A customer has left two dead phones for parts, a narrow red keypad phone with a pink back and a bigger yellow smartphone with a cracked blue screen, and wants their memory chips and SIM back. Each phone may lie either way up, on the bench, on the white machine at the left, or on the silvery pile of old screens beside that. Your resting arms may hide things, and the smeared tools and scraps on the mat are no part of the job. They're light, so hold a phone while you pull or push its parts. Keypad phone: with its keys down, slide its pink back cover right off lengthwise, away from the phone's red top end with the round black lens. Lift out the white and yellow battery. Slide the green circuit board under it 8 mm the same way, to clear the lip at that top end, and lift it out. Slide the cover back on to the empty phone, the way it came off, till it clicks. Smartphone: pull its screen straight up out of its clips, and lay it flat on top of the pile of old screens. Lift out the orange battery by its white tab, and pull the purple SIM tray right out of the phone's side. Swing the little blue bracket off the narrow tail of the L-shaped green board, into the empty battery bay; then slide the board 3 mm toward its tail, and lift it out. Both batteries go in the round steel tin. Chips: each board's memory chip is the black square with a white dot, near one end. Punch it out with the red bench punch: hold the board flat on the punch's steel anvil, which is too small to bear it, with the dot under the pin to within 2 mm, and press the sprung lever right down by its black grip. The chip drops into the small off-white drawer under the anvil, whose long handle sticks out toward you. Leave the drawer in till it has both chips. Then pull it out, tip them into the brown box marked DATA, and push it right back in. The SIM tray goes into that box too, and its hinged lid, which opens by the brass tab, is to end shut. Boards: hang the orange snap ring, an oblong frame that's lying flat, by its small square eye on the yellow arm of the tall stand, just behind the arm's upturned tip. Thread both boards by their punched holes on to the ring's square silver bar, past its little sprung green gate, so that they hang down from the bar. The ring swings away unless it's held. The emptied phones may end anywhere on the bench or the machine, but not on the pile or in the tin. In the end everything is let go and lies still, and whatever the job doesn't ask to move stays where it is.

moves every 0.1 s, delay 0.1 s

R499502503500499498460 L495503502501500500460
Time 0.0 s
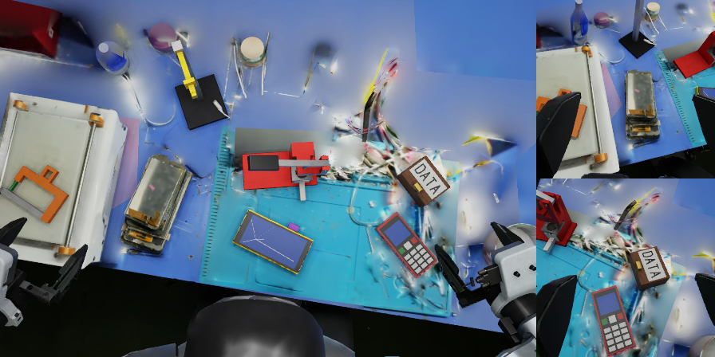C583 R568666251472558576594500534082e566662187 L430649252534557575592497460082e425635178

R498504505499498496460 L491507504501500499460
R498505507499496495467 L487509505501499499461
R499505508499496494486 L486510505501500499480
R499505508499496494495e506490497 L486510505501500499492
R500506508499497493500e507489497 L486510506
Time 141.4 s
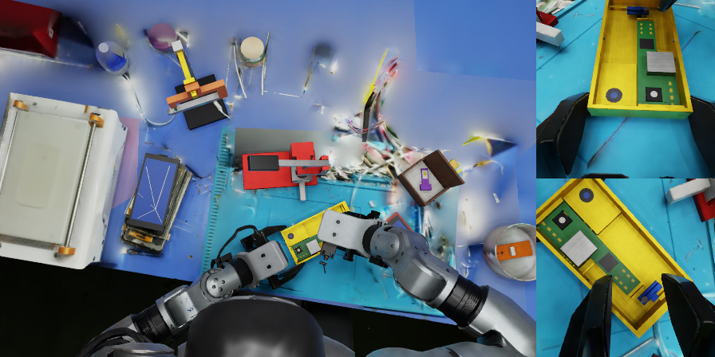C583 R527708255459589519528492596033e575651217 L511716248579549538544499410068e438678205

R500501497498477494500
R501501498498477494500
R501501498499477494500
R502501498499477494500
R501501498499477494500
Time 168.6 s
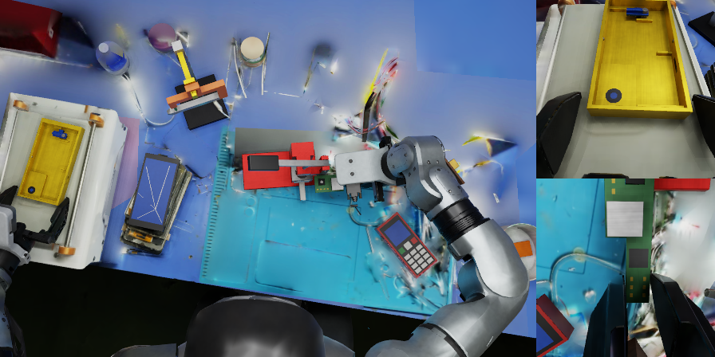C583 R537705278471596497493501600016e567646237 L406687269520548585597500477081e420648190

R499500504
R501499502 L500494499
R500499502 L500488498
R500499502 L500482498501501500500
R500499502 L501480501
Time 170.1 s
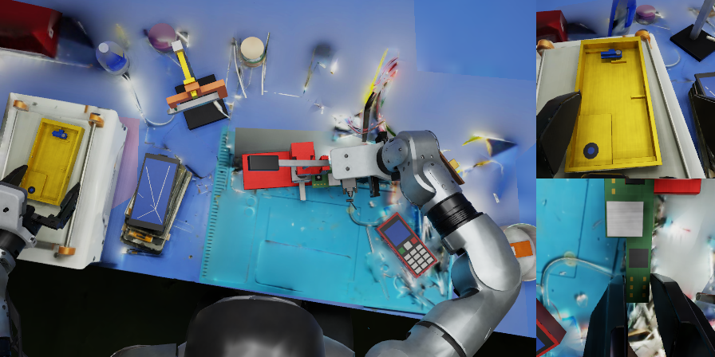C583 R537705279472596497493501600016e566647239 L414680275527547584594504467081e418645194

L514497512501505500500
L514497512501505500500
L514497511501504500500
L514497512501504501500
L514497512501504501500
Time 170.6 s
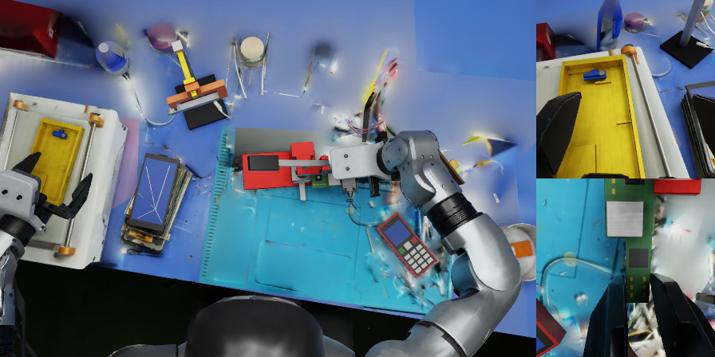C583 R537705279472596497493501600016e566647239 L419679280532546583592505461081e417645197

L511498510501504500500
L511498508500504500500
L512498508500504500500
L515496509500505500500
L517496509500505499500
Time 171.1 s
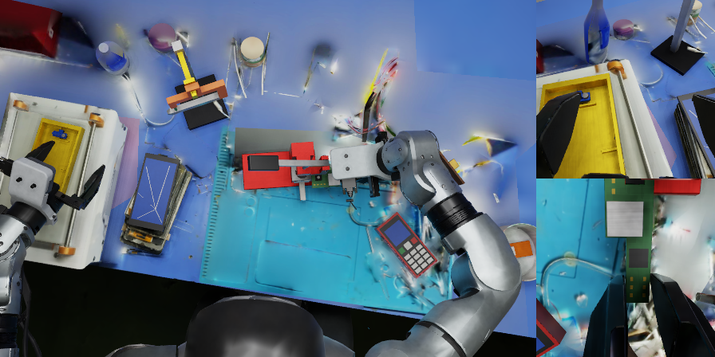C583 R537705279472596497493501600016e566647239 L425678284537546581589506455081e416644201

L516496508500505499500
L516497508500505500500
L516497509500505500500
L513497507500504500500
L513497505500503499500
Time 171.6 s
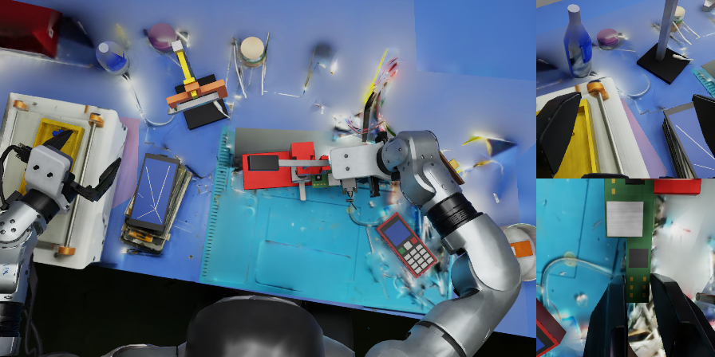C583 R537705279472596497493501600016e566647239 L432677287543546578586506449081e416643205

L514497504500504499500
L518495505500505499500
L518496504500505500500
L518496504499505499500
L518496504499505499500
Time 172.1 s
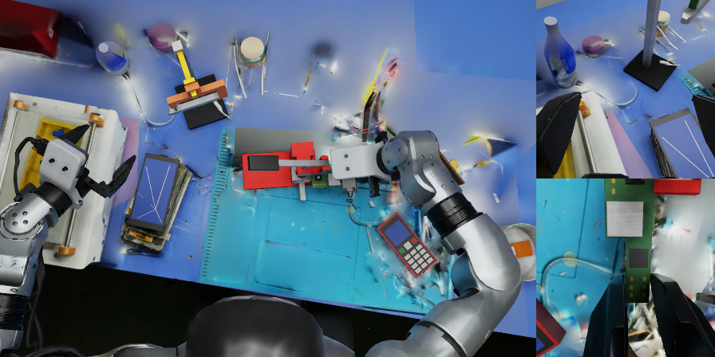C583 R537705279472596497493501600016e566647239 L439677288548546575582505444081e416642207

L517496504499505499500
L513497502499503500500
L513497502499503500460
L516496501499504499460
L518495500499504499460
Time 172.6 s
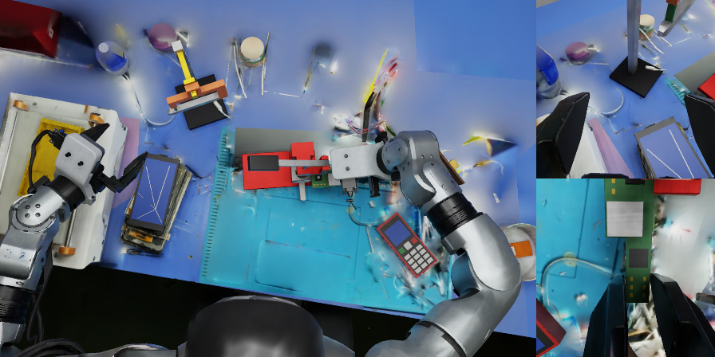C583 R537705279472596497493501600016e566647239 L445676289553547571579504439050e416641210

L518496499499504499460
L518496499499505500463
L518495500500505500478
L518496500499505499500
L514497500499503499500
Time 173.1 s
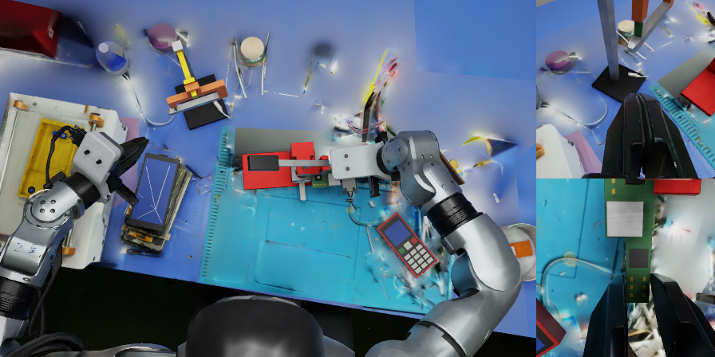C583 R537705279472596497493501600016e566647239 L452675288557547567575502434000e416640212

L513498498498503500500
L514498497498503500500
L517496497499504500500
L517496497499504500500
L517498497498504501500
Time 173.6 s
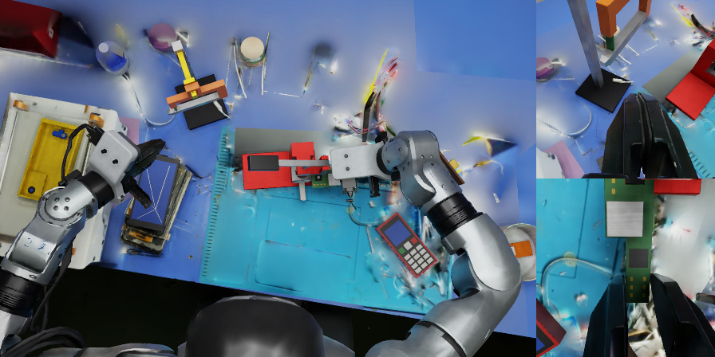C583 R537705279472596497493501600016e566647239 L459674286561548563571500430000e416640214

L517497497498504501500
L517499496497504501500
L512500496498503500500
L512500496498503501500
L513499497498503501500
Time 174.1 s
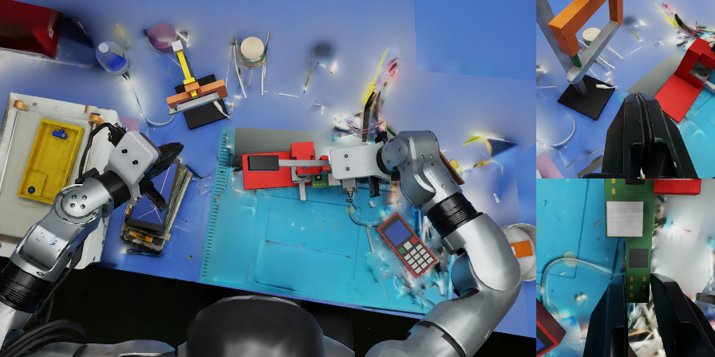C583 R537705279472596497493501600016e566647239 L466673285564550558568499426000e416640217

L517498496498504501500
L517500495497503501500
L516501495497503502500
L516500495497503502500
L516500495497504502500
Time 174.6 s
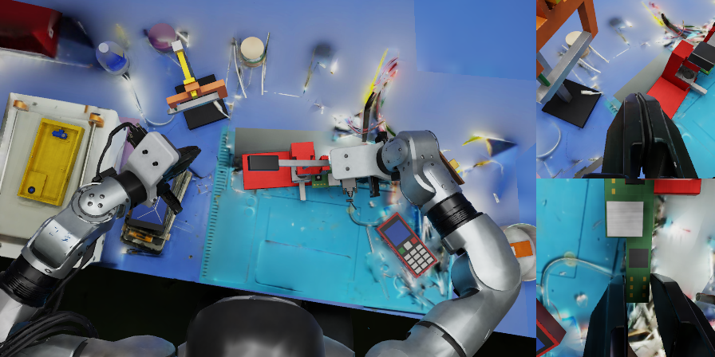C583 R537705279472596497493501600016e566647239 L473672283566553553564499423000e417642221

L512500496497503501500
L512500497498503502500
L513501497498503503500
L517499496498504503500
L516501496497503504500
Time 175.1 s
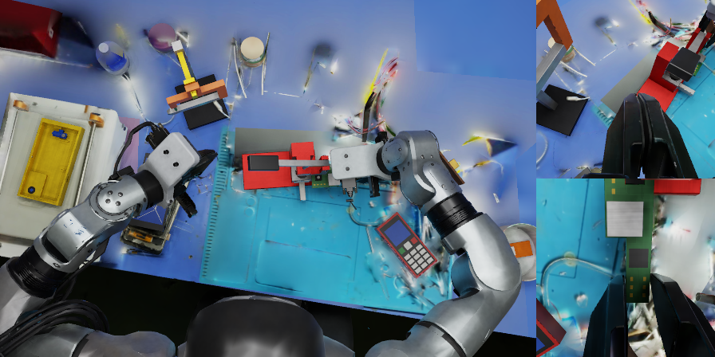C583 R537705279472596497493501600016e566647239 L480672282567556549559498420000e419644226

L516501496497503504500
L516501496497503504500
L515501496497504504500
L512501497497503503500
L511501498497502503500
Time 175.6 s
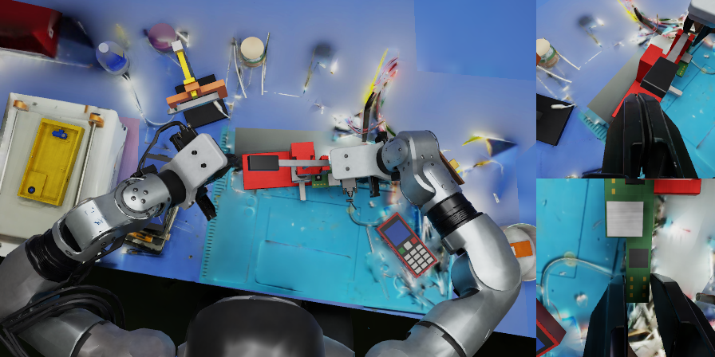C583 R537705279472596497493501600016e566647239 L487672279567560543554499416000e423646234

L512501500498502504500
L515500500498503505500
L515501500497504506500
L515501500497503506500
L514501500497503505500e517502519
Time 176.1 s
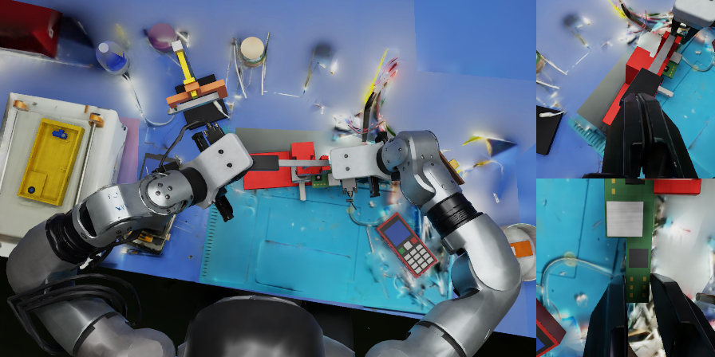C583 R537705279472596497493501600016e566647239 L494672279565566538550500414000e428647241

L513501500498503505500e516502517
L509500501499502504500
L502500503
L498505501
L497506502
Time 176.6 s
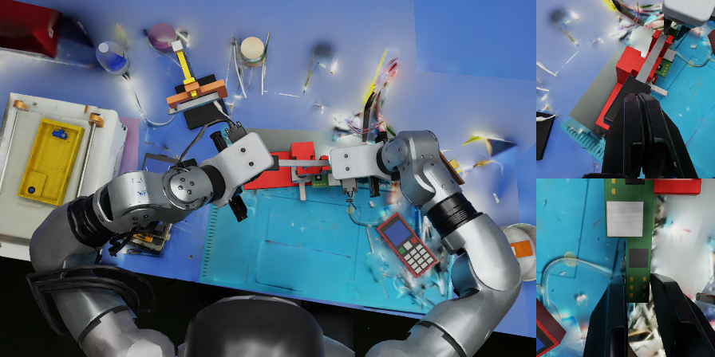C583 R537705279472596497493501600016e566647239 L497674278562570534549499413000e433648245

L497504503
L499502503
L498502503
L498502503
L498502503
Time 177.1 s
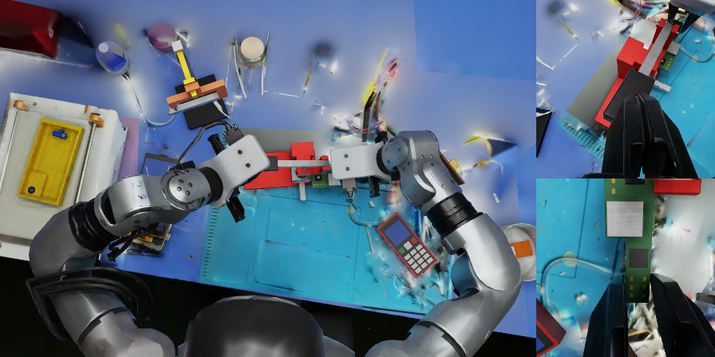C583 R537705279472596497493501600016e566647239 L496678278563570534549499413000e432650244

L498502503
L498501503
L497502503
L497502503
L497502502
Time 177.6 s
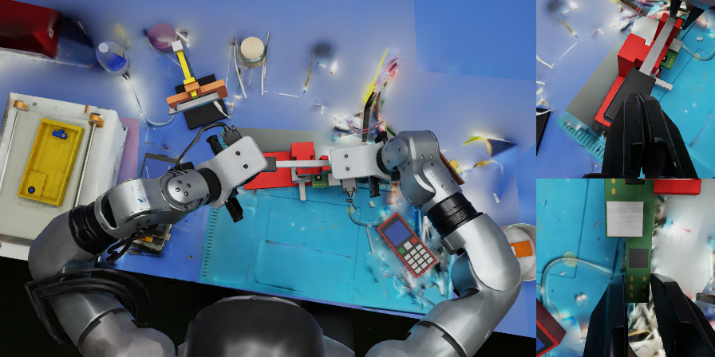C583 R537705279472596497493501600016e566647239 L495680278563570534549499413000e431651243

L498502502
L498502502
L497502502
L497502502
L497502502
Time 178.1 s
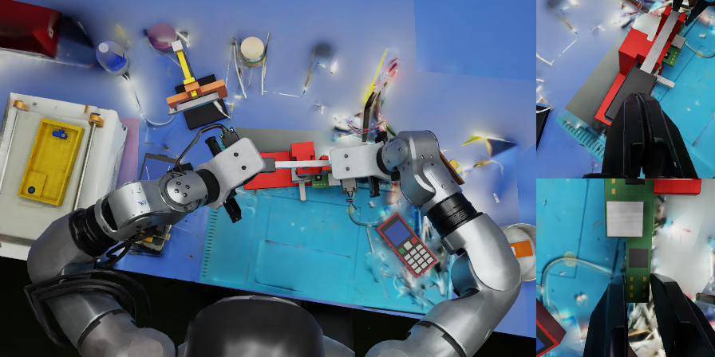C583 R537705279472596497493501600016e566647239 L495681278563570534549499413000e430652242

L498502503
L498501503
L498499503
L499498502
L499498502
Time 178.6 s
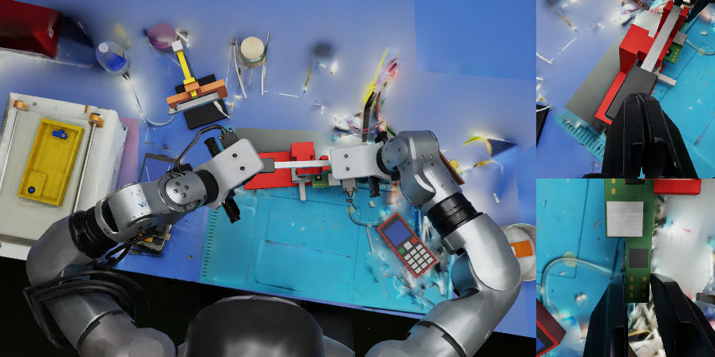C583 R537705279472596497493501600016e565647239 L494682278563570534549499413000e430652241

L499498502
L499498502
L499498502
L499498502
L499498502
L499498502
L499498502
L500498501
L500498502
L500498501
L500498501
L500498501
L500498501
L500498501
L500498501
L499498502
L499498502
L500498501
L500498502
L500498502
L500498501
R497501502 L500498501
R495502504500499501490 L500498501
R494503505 L500498501
R496503504500499501490 L500498501
R496502504500499501490 L500498501
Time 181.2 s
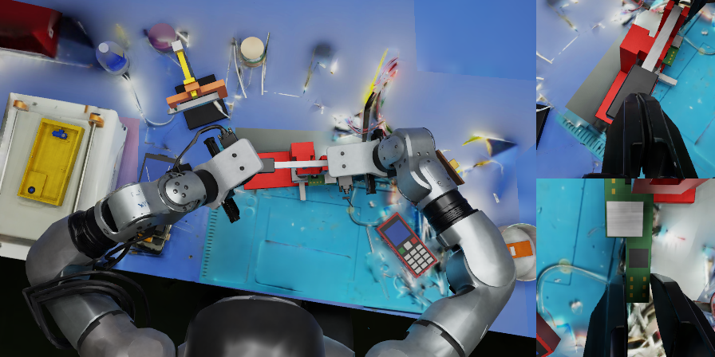C583 R534706281470595497492501600016e564647240 L494682278563570534549499413000e430652241

R498501503 L500498501
R497501502 L500498501
R497501501 L500498501
R496501501 L500498502
R497501501 L500499502
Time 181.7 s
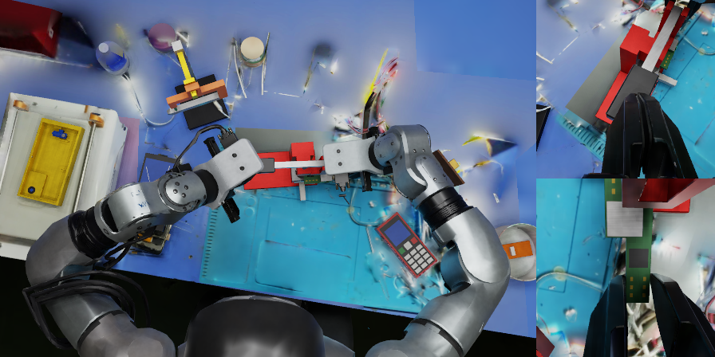C583 R533706281469595497492501600016e563648241 L494682278563569535548500413000e430652241

R497501501
R496501502
R496501502
R496501501
R498501501
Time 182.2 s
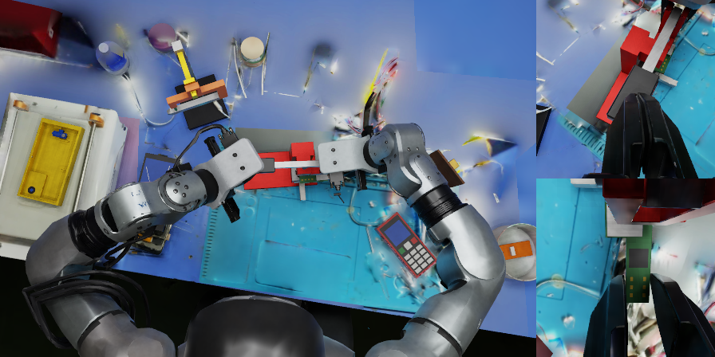C583 R531707282469595497492501600016e562648242 L494682278563570535548500412000e430652241

R497501501
R495501501
R496501501
R497501501
hold
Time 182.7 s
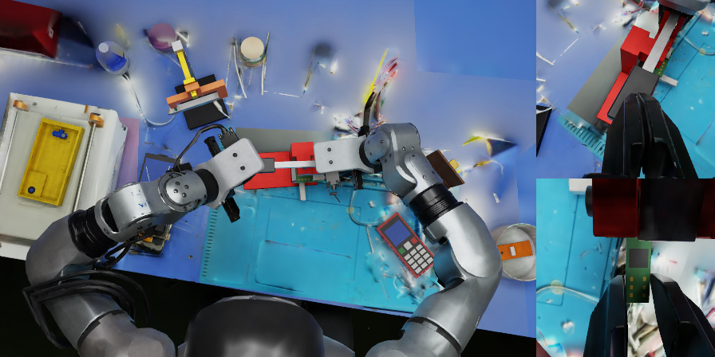C583 R530707282469595496492501600016e561649242 L494682278563570535548500412000e430652241

hold
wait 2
L499509500500500501500
L497519500
L498526501
L499527502
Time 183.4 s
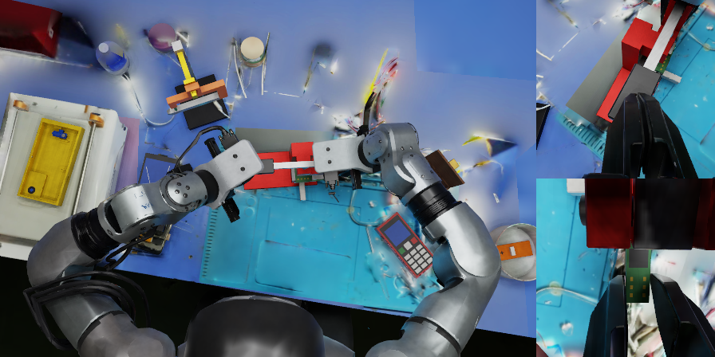C583 R529707282470595497492501600016e561649242 L494687278562570535549500413000e430654240

L502526502
L503525501
L505523501
L506523501
L504515500
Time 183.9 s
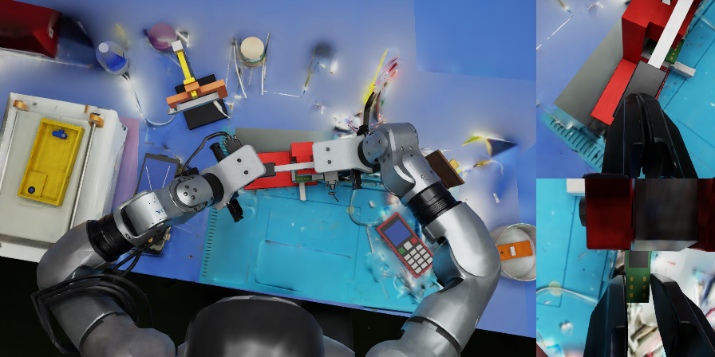C583 R529707282470595497492501600016e561649242 L495697279562570535549501413000e431658238

L501507499
L500504497
L500504497
L497492496
L493481496
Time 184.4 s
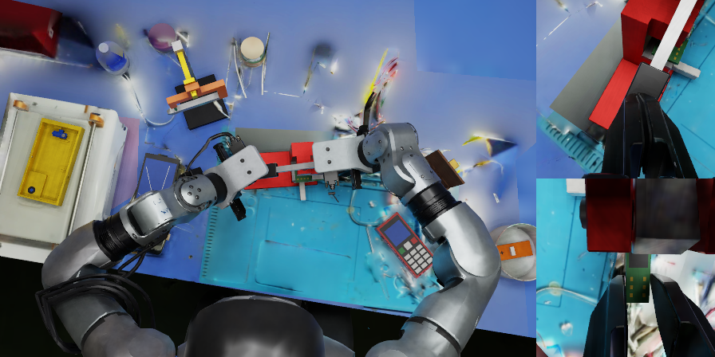C583 R529707282470595497492501600016e561649242 L495698280562570536549502413000e431659238

L494469495
L497465496
L502464496e502491509
L504465497e506492511
L503477497
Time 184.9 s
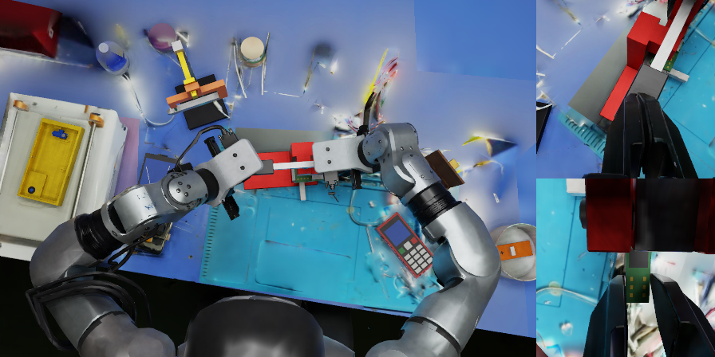C583 R529707282470595497492501600016e561649242 L494684280562570536549502413000e430654240

L501490497
L499499498
hold
hold
R505499496
R510497493
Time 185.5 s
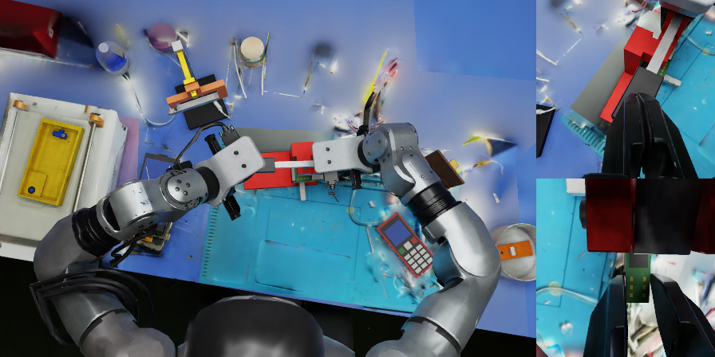C583 R530707282470595497492501600016e561649242 L494681279562570535549501413000e431653242

R514496491
R512496493
R509494492501501503490
R507493490501501504490
R507491488501501504490
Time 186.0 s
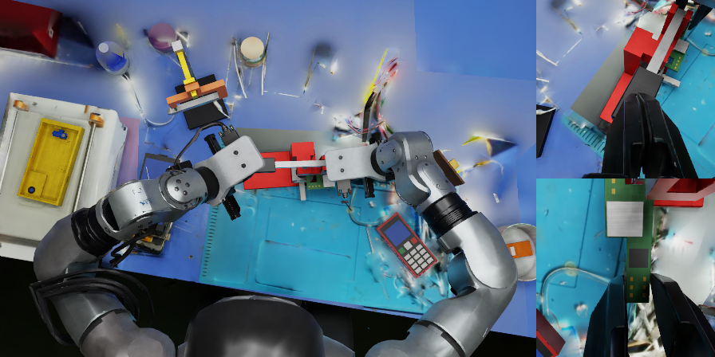C583 R536706278470595497493501600016e566647238 L494681279562570535549501413000e431653242

R505491488501500505490
R504492490501501504490
R493483489503503511490 L505487500
R483473487504505517490 L510474500
R477465486506507521490 L513465501500500495500
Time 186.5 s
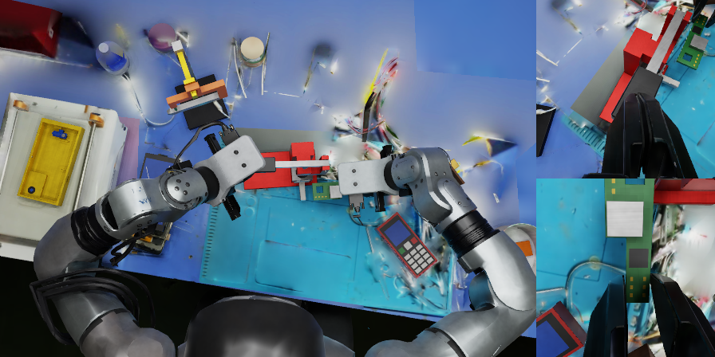C583 R536701272460592500496498600016e572644231 L496677279562570536549502413000e432652243

R473461489507507522490 L513466501500499491500
R477467493506506518490 L508475502501497488500
R482473497505505514490 L506482503503497488500
R487479499504504511490 L503488503503497489500
R489481499504505510490 L503487503505497490500
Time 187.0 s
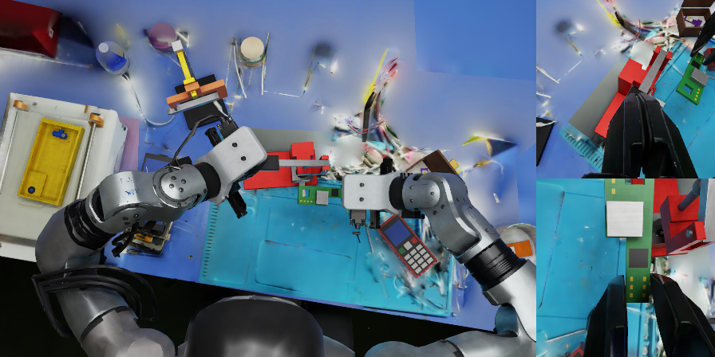C583 R528689269440579512506490599016e576640223 L498669279569562537552494415000e432651244

R491484499504504509490 L502488504504498491500
R492484500504504508490e503499490 L502489503504498490500
R492483502505505508490e503500491 L501490504504497490500
R491481504505506509490 L501489503505496490500
R491480504505506509490 L501488503505496490500
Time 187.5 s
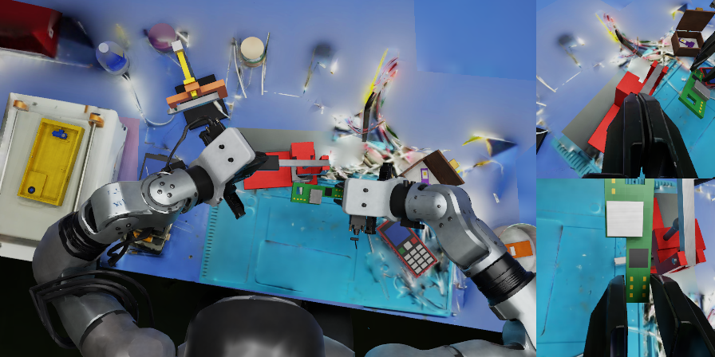C583 R524683268432571521514485598016e577639220 L498668280574552542555489417000e430655240

R494485503504505507490 L501489503505498492500
R494485504504505506490 L501490503505497491532
R494485506505505506490 L500491503505497491532
R494483507505506507490 L500491502505496489523
R494484507505507507490 L501489502505497489505
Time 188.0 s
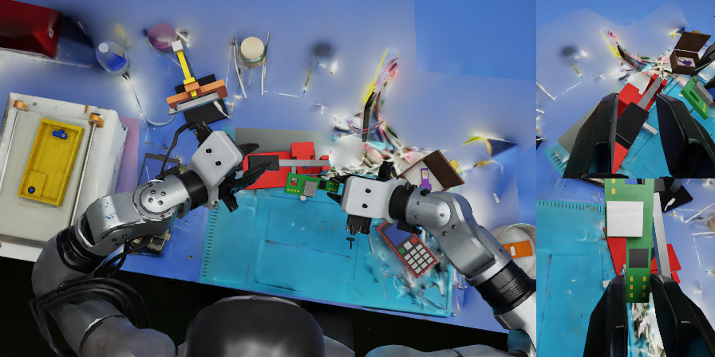C583 R521677271428563530523480595016e578637218 L497666280577542547558485420031e428659235

R495487506504505506490 L502489501505498492500
R495488507505505505490 L502489501505497492500
R496489509505506505490 L501491500504497491500
R494487511506507506490 L501492500504496490500
R494487512505507507490 L500491501505496490500
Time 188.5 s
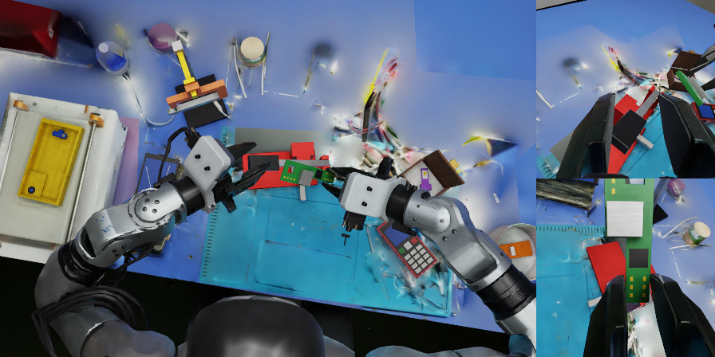C583 R518672274426554541532475591016e578638217 L496665281579532553560480422031e428663230

R496490509504506505490 L501491501505497492500
R495491509504506505490 L501491501505497492500
R494490510504506506490 L501491500505497491500
R492490512505506507490 L501492499505497490500
R493490513505507506490 L500492499505496490500
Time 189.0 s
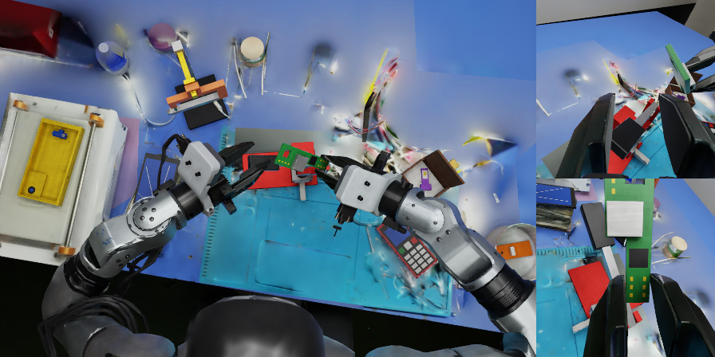C583 R516668279426544551542472586016e578640218 L496664281579521558561475425031e429667225

R494492511504506505490 L501492499505497492500
R493495508502505505490 L501492499505497492500
R490495507502505507490 L501492499505496492500
R488494506502505508490 L500492498505496491500
R489495506501505508490 L500492498505496491500
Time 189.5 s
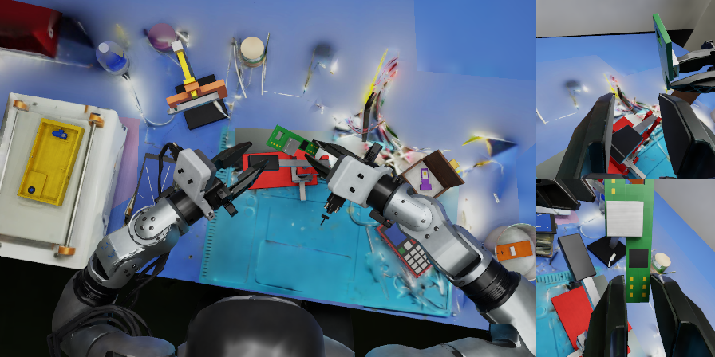C583 R511664283427534559552471581016e576645221 L495662281577510564563471428031e431671219

R491496505501504507490 L501492497504497492500
R491497503500503506490 L502492497504498493500
R491498501500503506490 L503493496504498494500
R491498499499503506490e495513501 L503495497504498494500
R491498498499502506490 L503495496503499494500
